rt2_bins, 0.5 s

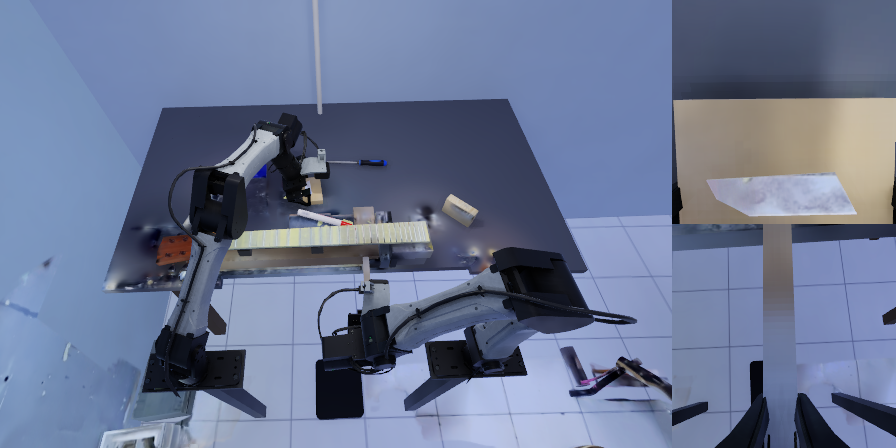R 89 -76 53, 60 -2 -80, -4 -100 -1, 15. L 484 69 17, 4 -34 -94, -100 -9 -1, 89. Camera -173 10 838, 55 -2 -84, -4 -100 0

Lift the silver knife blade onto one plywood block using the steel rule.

0 184 127 128 128 128 128 229 128 128 129 128 128 128 62
